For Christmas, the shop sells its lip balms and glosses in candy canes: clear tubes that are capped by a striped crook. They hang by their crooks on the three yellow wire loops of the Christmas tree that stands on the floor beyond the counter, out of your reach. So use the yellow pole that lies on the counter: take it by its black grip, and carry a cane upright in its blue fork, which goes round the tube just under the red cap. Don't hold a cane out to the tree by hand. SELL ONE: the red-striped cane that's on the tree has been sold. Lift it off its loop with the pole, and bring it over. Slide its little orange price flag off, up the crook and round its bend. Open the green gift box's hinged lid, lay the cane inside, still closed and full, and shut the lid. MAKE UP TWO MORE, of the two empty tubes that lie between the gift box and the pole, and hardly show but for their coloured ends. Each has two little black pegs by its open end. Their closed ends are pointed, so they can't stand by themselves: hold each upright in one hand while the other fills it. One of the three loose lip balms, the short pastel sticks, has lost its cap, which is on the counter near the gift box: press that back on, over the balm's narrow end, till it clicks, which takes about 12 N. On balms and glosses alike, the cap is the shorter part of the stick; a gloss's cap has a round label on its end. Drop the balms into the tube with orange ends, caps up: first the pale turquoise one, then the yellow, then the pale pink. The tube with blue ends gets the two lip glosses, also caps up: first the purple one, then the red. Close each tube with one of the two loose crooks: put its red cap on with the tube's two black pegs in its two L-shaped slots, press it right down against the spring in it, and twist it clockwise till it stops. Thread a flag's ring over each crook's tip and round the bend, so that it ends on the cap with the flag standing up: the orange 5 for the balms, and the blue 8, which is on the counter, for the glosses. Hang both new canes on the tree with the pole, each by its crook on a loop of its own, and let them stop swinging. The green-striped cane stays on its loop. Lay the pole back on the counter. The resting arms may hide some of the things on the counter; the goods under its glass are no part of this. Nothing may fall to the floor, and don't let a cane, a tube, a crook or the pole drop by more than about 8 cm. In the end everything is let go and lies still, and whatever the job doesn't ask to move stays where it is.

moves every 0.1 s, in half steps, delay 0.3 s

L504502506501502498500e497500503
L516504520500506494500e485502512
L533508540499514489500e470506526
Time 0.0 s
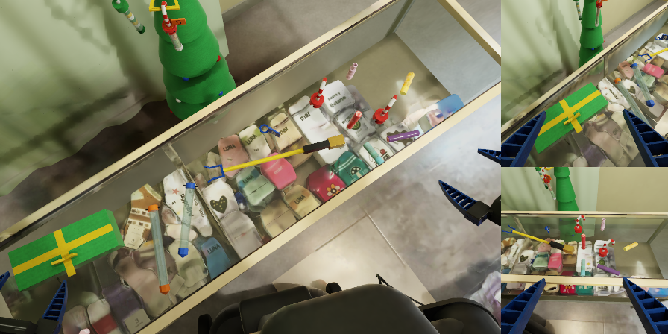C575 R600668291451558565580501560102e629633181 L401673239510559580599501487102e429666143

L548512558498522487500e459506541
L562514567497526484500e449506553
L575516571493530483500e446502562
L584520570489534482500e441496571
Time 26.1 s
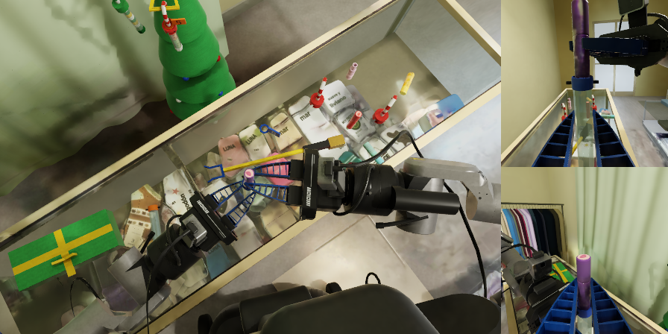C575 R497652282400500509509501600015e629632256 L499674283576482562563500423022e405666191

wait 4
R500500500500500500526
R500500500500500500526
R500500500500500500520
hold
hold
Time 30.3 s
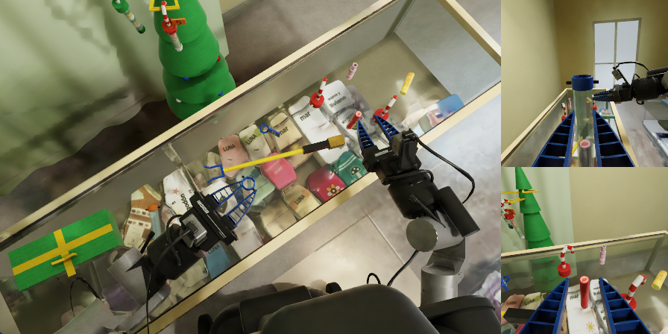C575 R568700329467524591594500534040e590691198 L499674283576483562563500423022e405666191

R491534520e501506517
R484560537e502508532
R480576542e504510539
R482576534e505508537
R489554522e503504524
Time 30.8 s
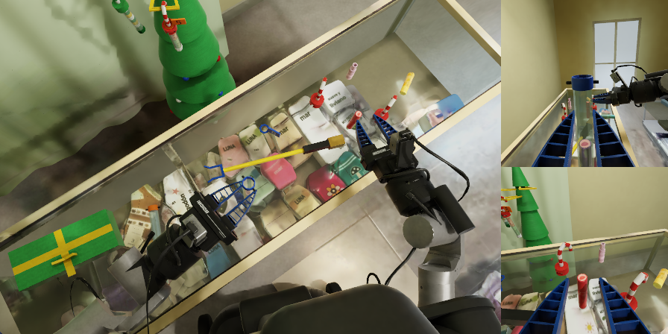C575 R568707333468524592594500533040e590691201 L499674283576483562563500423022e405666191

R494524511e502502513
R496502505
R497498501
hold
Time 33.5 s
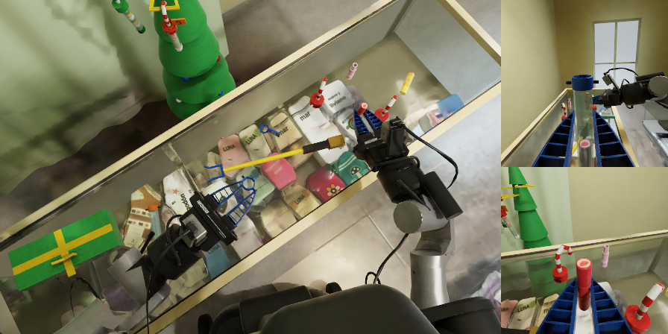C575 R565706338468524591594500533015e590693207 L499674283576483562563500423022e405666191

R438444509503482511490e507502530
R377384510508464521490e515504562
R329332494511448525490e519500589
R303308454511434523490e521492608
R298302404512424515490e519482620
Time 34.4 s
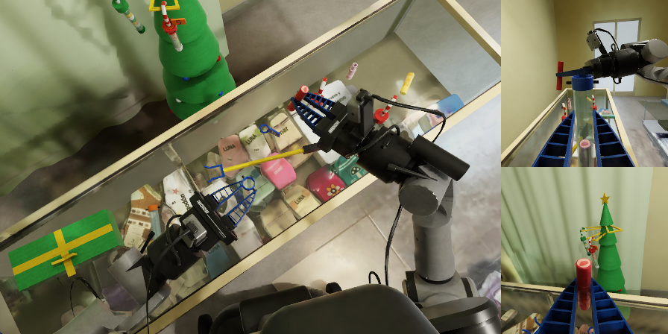C575 R512659319414509551552514584015e595689235 L499674283576483562563500423022e405666191

R467476375512460477490e503460566
R487490426509478484490e502474539
R497496472506492494490e501488515
R500500494
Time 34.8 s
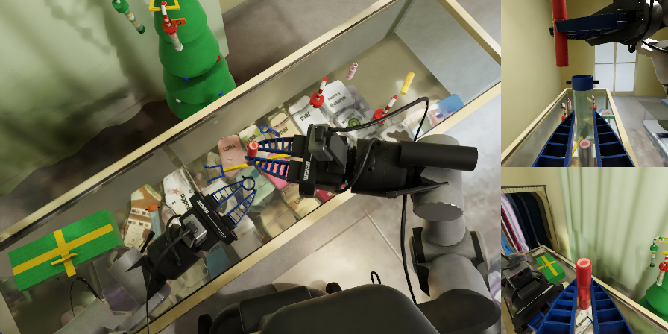C575 R496646286403522512513503599015e597682252 L499674283576483562563500423022e405666191

hold
hold
hold
R501502498
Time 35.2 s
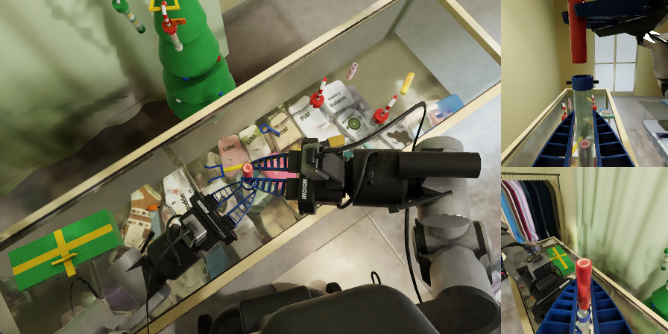C575 R496646283403524510510500600015e597680256 L499674283576483562563500423022e405666191

R501506498
R501508498
R499506497
R499506497498500499490
R501506498
R500502500
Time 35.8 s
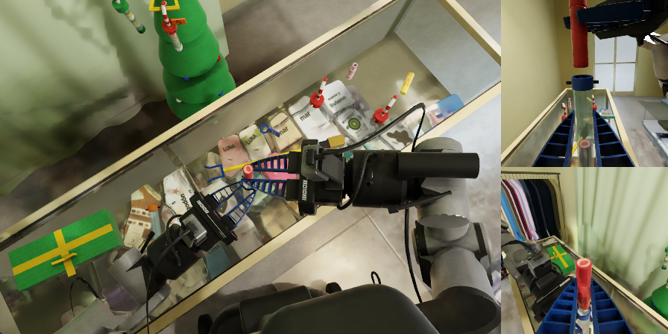C575 R496647282404525509510500600015e597680255 L499674283576483562563500423022e405666191

hold
hold
hold
R498502499
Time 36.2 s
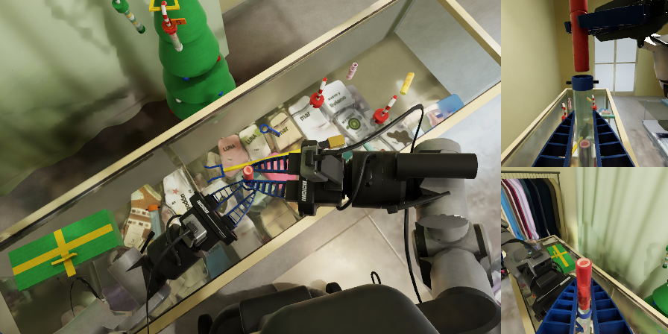C575 R496648282404525509510500600015e597680254 L499674283576483562563500423022e405666191

R498506499
R500506500
R500504500
R499504502
R499506502
R500508500
R500506500
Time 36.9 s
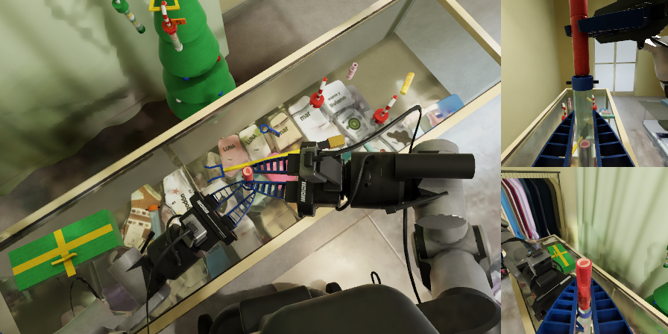C575 R496649282404525509509500600015e597681253 L499674283576483562563500423022e405666191

R499506502
R499506502
R502506501
R502506501
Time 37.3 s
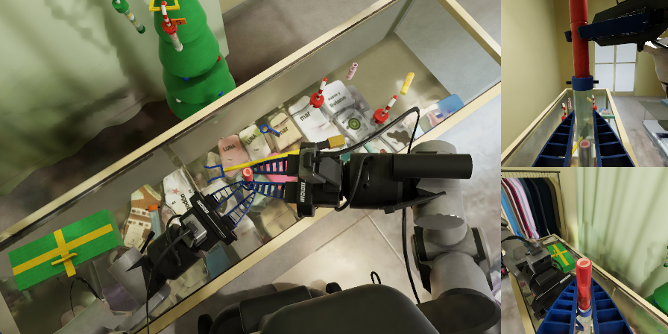C575 R496650282404525509509500600015e597682252 L499674283576483562563500423022e405666191

R499504502
R500504500
R500506500
R500508500
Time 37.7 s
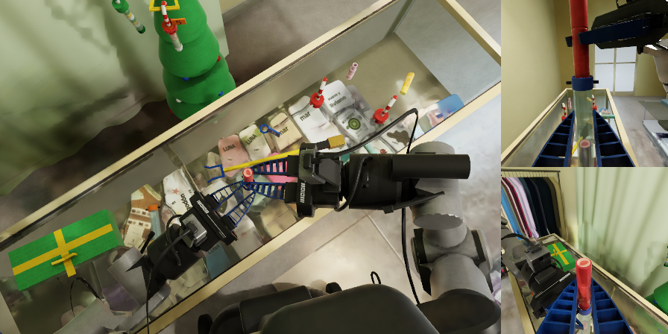C575 R496651282404525509509500600015e598682251 L499674283576483562563500423022e405666191

R499508502
R499506502
hold
hold
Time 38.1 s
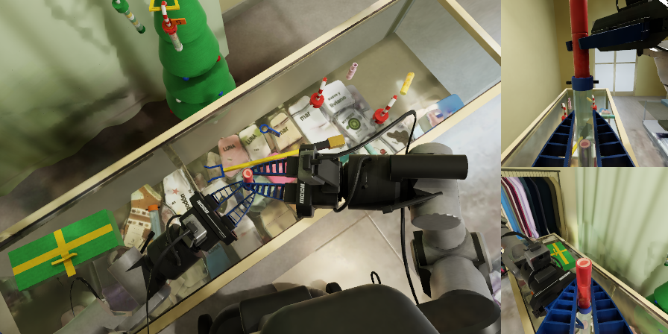C575 R496653282404525509509500600015e598683250 L499674283576483562563500423022e405666191

hold
hold
R500500500500500500540
R500500500500500500540
R500500500500500500535
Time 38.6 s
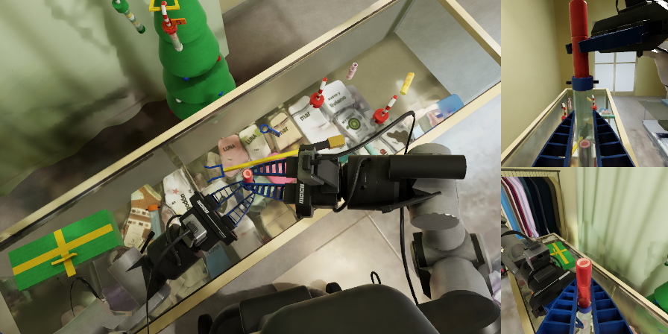C575 R496653282404525509510500600015e598683249 L499674283576483562563500423022e405666191

R500500500500500500515
hold
hold
hold
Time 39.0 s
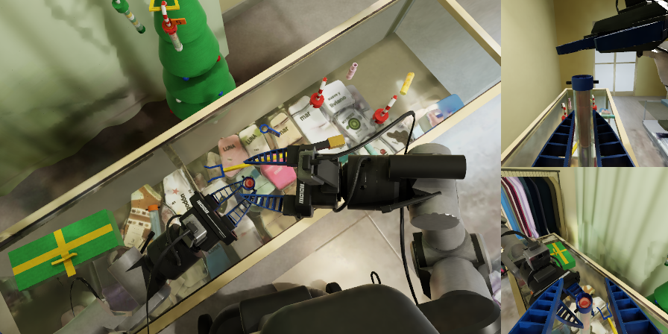C575 R496653282404525509510500600057e598683250 L499674283576483562563500423022e405666191

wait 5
R500454500
R500410500
R501430503
R501476503
hold
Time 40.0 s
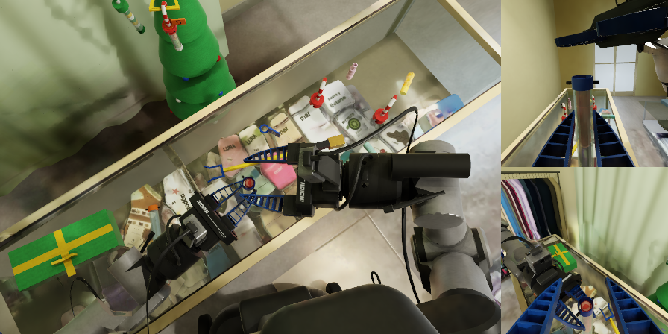C575 R496645282404525509510503600057e597680254 L499674283576483562563500423022e405666191

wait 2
R503504516498504499500e503500499
R509518556494514500500e509504490
R519542607489526501500e518508478
R538578647484536499500e526510466
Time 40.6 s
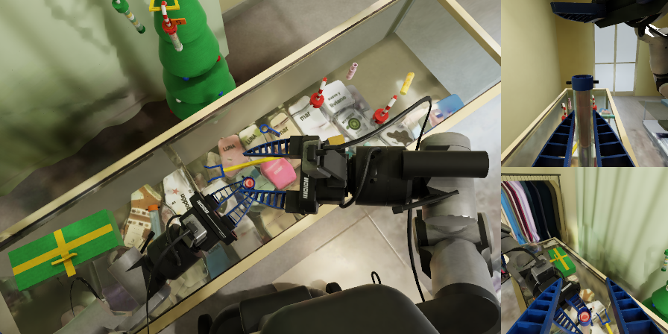C575 R496642283404525510510501599057e597677259 L499674283576483562563500423022e405666191

R565618673481546494500e530512459
R597660679482552485500e534510454
R626692662482552477500e535508452
R650710634484548472500e533506452
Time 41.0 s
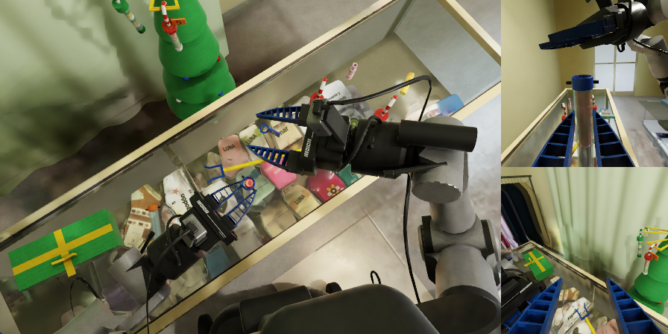C575 R504656313409527532536509593057e601678254 L499674283576483562563500423022e405666191

R660708595485542468500e530504455
R653688559487534468500e525502462
R623644528490524473500e518500470
R577590509493514483500e511500480
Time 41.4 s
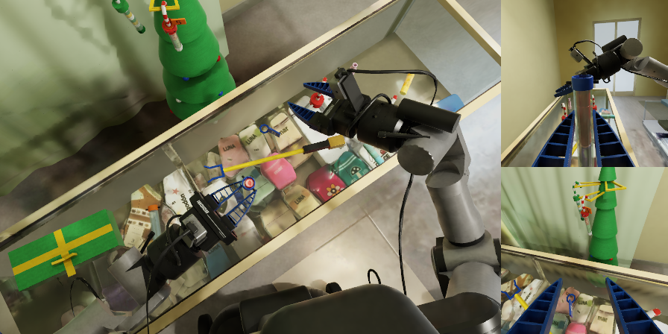C575 R534696342433547558567506574057e607680245 L499674283576483562563500423022e405666191

R529536501498504493500e505500491
R506508500
hold
hold
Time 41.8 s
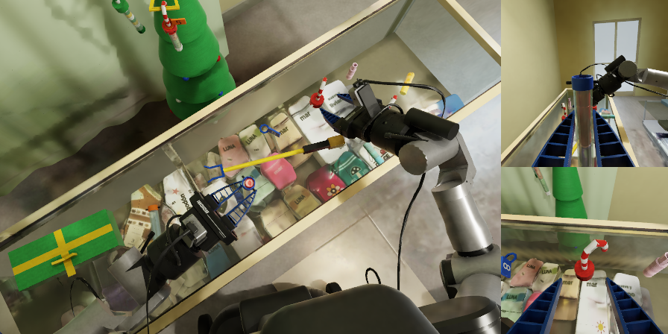C575 R551716346447557562576500565057e610680241 L499674283576483562563500423022e405666191

hold
R491512510e489504507
R474536534500502500500e466512527
R455554548e447516539
R455546536e455512536
R474520515e478504516
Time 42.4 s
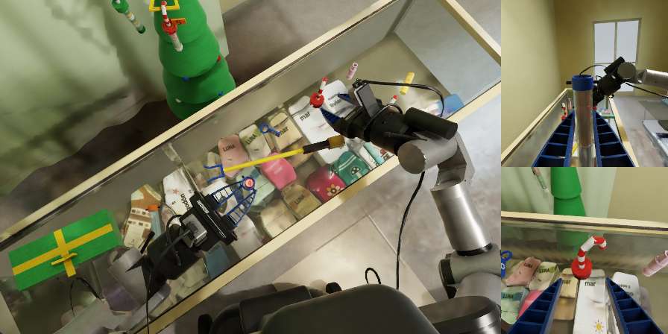C575 R550719350447557563576500564057e608680243 L499674283576483562563500423022e405666191

R492502504
hold
hold
hold
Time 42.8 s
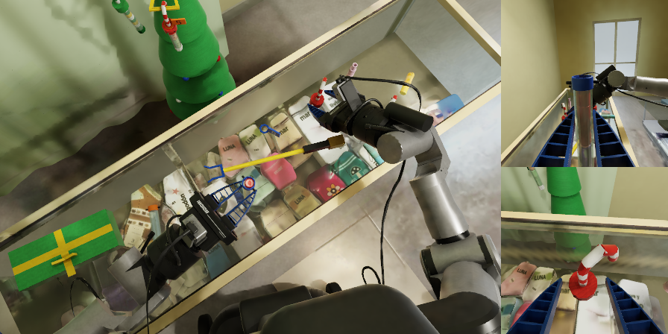C575 R544725354447557563576500564058e602682247 L499674283576483562563500423022e405666191

R497500501500502500460
R497500501500502500460
R496500499500500500460
R498500499500500500466
R498500499500500500466
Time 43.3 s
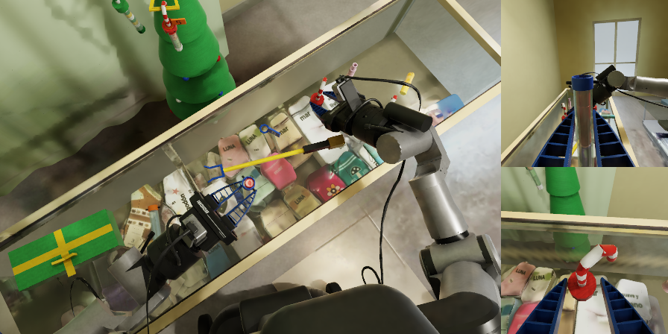C575 R544725354448558563577500564036e602682247 L499674283576483562563500423022e405666191

R498500499500500500466
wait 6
R510480482500498500490
R520460466500496500490
R511442453500488500490
R492432442500480500490
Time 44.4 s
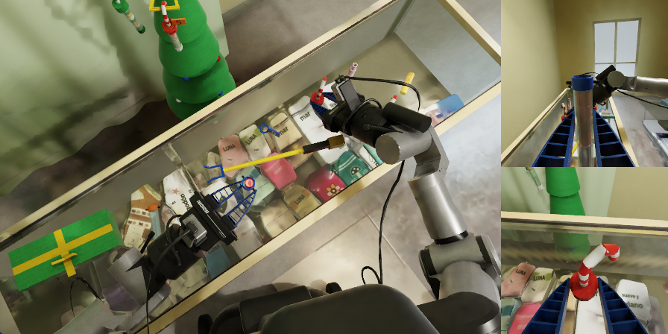C575 R544723353447558562576500565036e604682246 L499674283576483562563500423022e405666191

R467426441503470499490
R450428441503464499490
R443428443503462499490
R442426445503462499490
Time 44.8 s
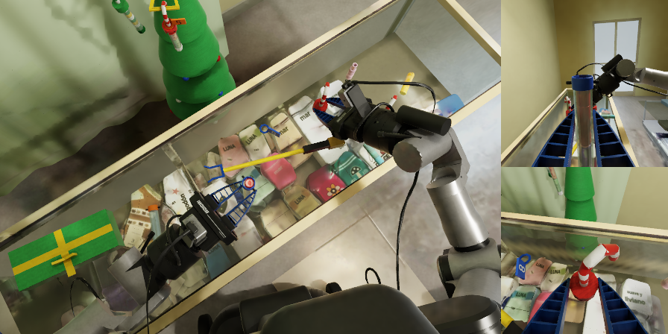C575 R541711341438558554566501575036e610678244 L499674283576483562563500423022e405666191

R442426445503462499490
R441426443503460499490
R439426442503460499490
R439426444502462501490
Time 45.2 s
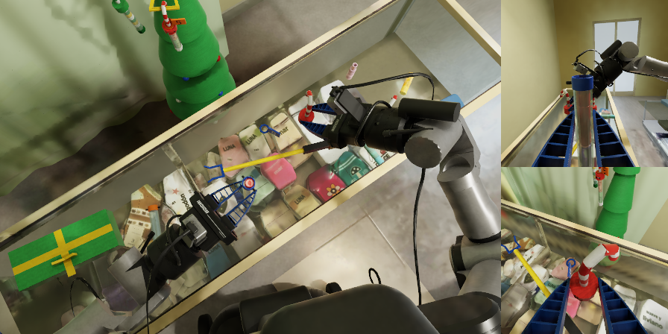C575 R529696328426558534543501590036e613672251 L499674283576483562563500423022e405666191

R439426442502462501490
R439426442503462499490
R439426444504462499490
R439426444504460501490
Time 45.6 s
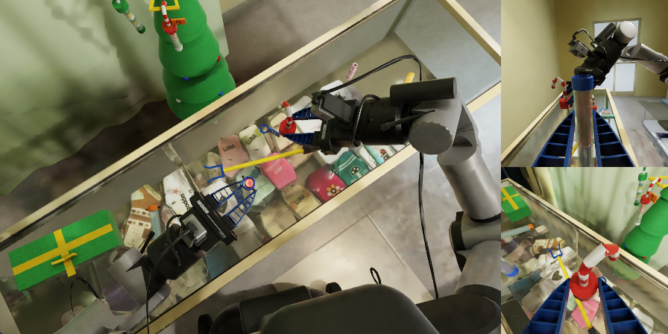C575 R516681315419557512515501599036e609666261 L499674283576483562563500423022e405666191

R439428442502460501490
R439428442502462501490
R447436451502468501490
R454448460502474501490
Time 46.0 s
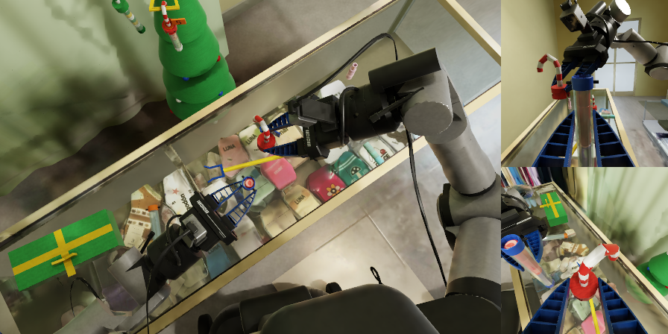C575 R503667302419558489487500599036e600659272 L499674283576483562563500423022e405666191

R475472479500486500490
R494490494
hold
hold
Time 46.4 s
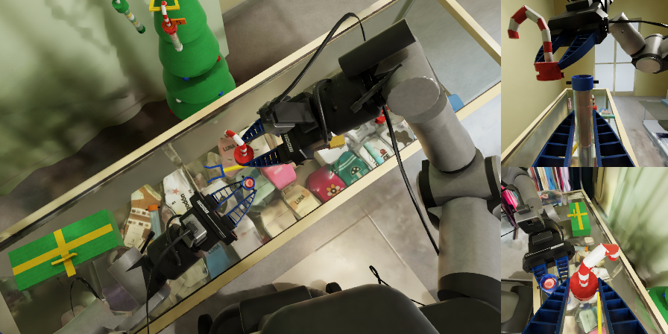C575 R494656294422558475469500595036e591653280 L499674283576483562563500423022e405666191

hold
L504502501e501502504
L512502502499506497490e499498521
L520506502498512493490e496492543
L523510506498516493490e496484562
L522516509497520495490e497476573
